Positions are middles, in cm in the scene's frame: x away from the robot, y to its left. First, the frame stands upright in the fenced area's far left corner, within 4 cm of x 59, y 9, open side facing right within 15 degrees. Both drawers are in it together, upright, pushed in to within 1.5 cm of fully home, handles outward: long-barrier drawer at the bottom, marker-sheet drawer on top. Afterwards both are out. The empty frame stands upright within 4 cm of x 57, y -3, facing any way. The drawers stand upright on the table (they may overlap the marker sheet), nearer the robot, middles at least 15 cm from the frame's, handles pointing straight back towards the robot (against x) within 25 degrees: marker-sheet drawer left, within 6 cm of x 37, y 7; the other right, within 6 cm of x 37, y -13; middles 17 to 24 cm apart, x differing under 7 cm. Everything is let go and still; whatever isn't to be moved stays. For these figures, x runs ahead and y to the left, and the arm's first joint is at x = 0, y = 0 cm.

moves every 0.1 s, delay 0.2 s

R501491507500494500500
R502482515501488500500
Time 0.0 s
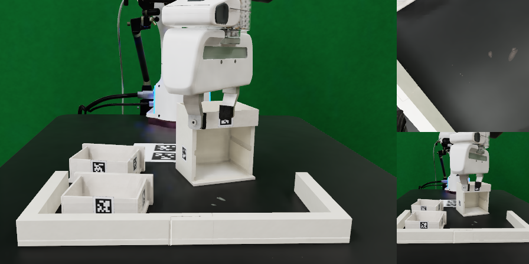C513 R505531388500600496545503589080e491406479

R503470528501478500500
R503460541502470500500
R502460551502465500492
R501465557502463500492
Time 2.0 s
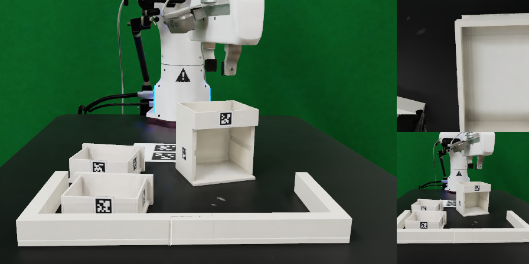C513 R508517417500600500463500593061e493394508

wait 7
R504511496
R508520493
R511533491
R513544487
R511546486
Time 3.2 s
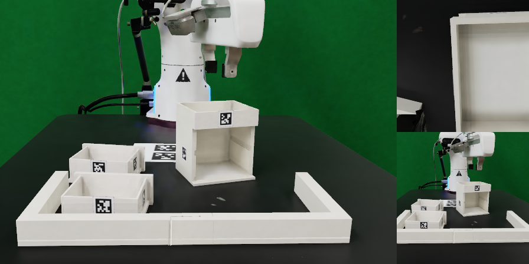C513 R509519418500600501463499593061e493394506

R509545486
R507539488
R505534489
R503523490
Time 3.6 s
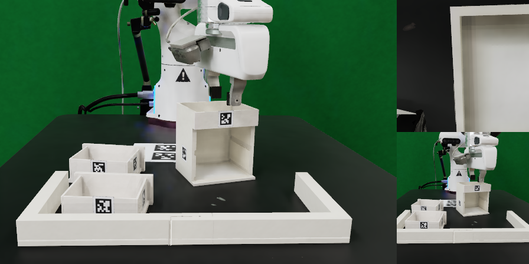C513 R511529417501600502463498593061e492397497

R502515490
R501508490497500502500
R501505491497500502500
R501504492497500502460
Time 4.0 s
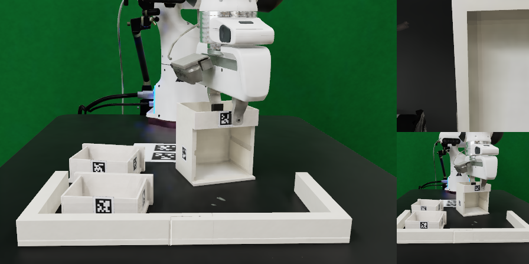C513 R511536416501600503463498593061e491399491

R501504493497501501460
R501504494498501501460
R501504496499500501474
R500503498499500500489
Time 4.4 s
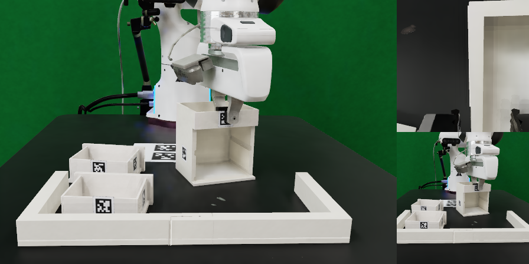C513 R511536415500600501463499593019e491400490

hold
R500502500
hold
R500489500500501500497
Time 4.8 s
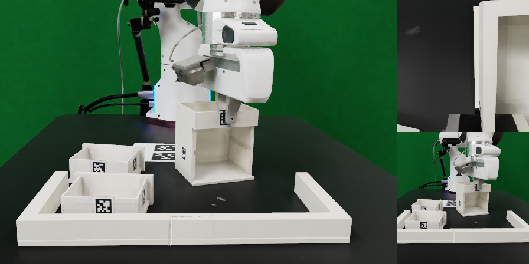C513 R512536414499600500463500593004e492400490

R500476500500503500497
R499467495500513500497
R498458491500522500497
R496462487501531500497
R496469485502536500497
R496479484503540500497
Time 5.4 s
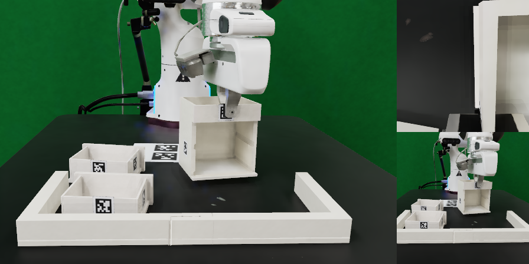C513 R511531410500600498480502598004e492400491

R498486484503541499497
R500490482504541499497
R501493480504541499497
R502494479504541499497
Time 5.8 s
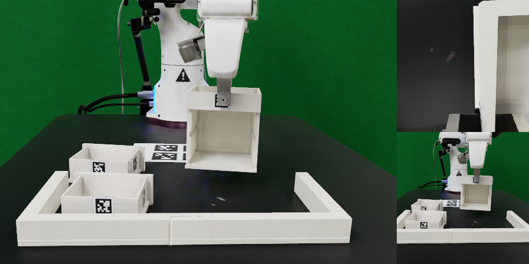C513 R510527405499600497515503599004e492399491

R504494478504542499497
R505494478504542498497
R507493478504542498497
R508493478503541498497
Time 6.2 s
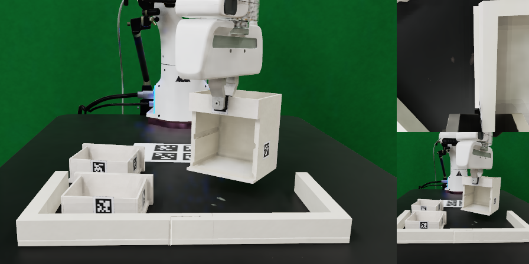C513 R509528397499600497558503581004e493402486

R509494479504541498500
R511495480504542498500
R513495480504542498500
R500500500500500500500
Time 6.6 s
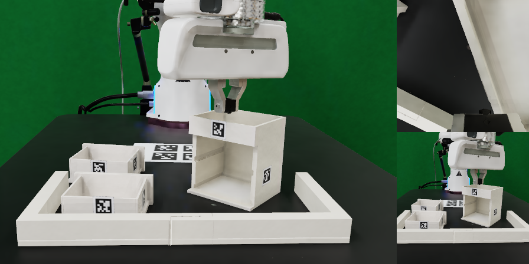C513 R510528390499600497584503555000e494404483

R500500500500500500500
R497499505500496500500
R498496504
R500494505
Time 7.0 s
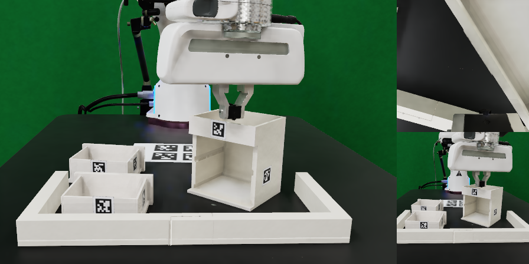C513 R511529387499600496592503540000e495406480

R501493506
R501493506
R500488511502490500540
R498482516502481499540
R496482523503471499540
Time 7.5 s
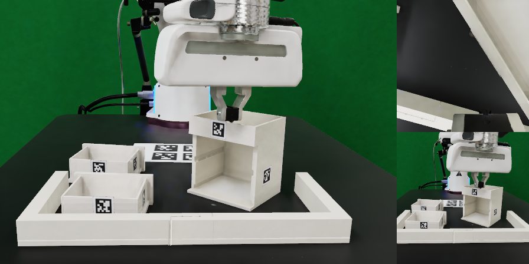C513 R511530386499600496591503541011e495406480

R495483530504465499529
R494486533505462499515
R493488535506462499505
R495489528505473499500
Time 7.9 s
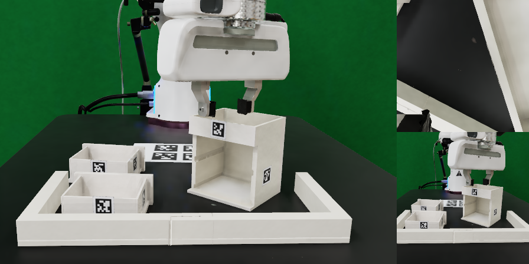C513 R510528390499600496577503563057e494405482

R498490521504484499500
R500490514503493499500
R501490511503496499500
R501490510503498499500
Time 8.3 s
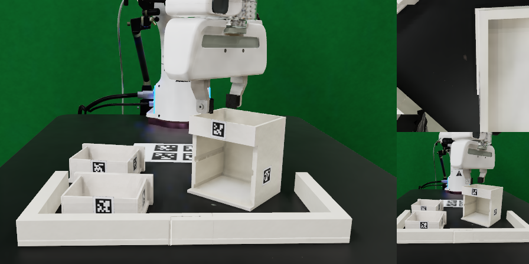C513 R508528395499600498558502581059e492403485

R501491509503499499500
R500491508
R500493506
R501496503
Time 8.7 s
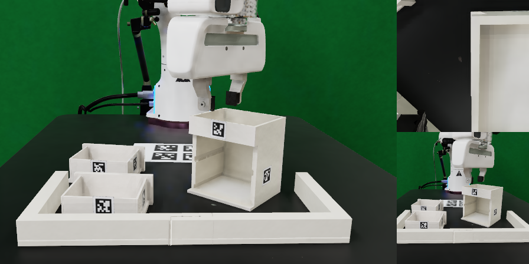C513 R508526396499600500556501583059e492402486

hold
hold
R501502499
R500502499
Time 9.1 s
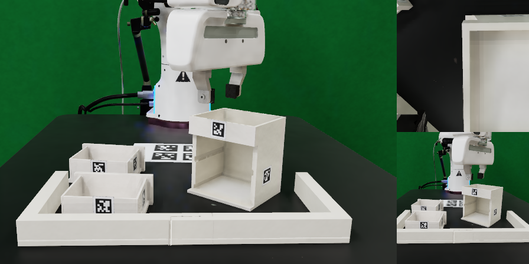C513 R508525398500600501556499583059e492401488

R500502498
R500502498
R500502498
R500502498
R500502498
R500502498
R500510496
R500518494
R501525491
R501529487
R501530484497501500500
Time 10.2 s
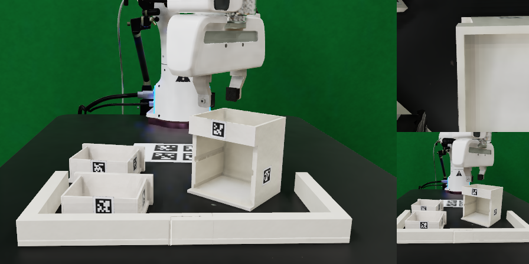C513 R508527399500600502557498582059e492402486

R500530483497501501500
R499522485497501501500
R499514488497501502500
R499506489497500502500
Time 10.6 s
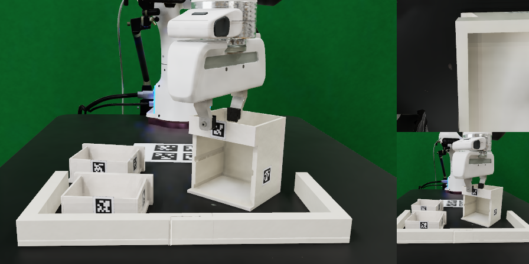C513 R509534397501600503557497582059e492405482

R499502491497500502500
R499500492497500502460
R499501493497500502460
R499501494498500502460
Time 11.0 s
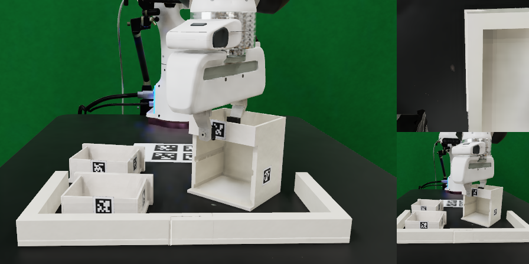C513 R509537396502600502557497582052e492407479

R500502496499501502474
R501502498499501501489
R501502499
hold
